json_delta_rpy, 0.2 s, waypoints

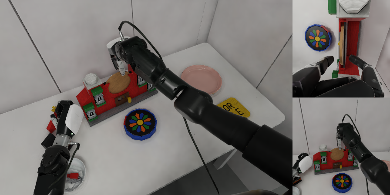R 642 -30 210, -14 2 -99, 99 8 -13, 32, tips -9 122 177, -7 177 178, -9 118 108, -35 125 113, -59 129 105. L 645 241 108, 86 44 -27, 46 -89 1, 41, tips 9 118 182, 9 182 180, 12 122 112, 39 125 116, 64 129 106. Camera 92 140 789, 53 -28 -80, -46 -89 0

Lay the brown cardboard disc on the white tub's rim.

{"right": {"position": {"x": -2.7, "y": -0.8, "z": -14.0}, "rotation": {"roll": 0.3, "pitch": 0.1, "yaw": -0.2}, "grip": 0.29, "thumb": {"thumb_x": 0.0, "thumb_y": -0.2, "thumb_z": 0.0}, "index": {"index_x": 0.0, "index_y": 0.2, "index_z": 0.0}}, "left": {"position": {"x": 0.4, "y": 0.4, "z": -0.3}, "rotation": {"roll": 0.4, "pitch": 0.3, "yaw": 0.2}, "grip": 0.47, "thumb": {"thumb_x": -0.1, "thumb_y": 0.9, "thumb_z": -0.2}, "index": {"index_x": -0.1, "index_y": -0.8, "index_z": -0.1}}}
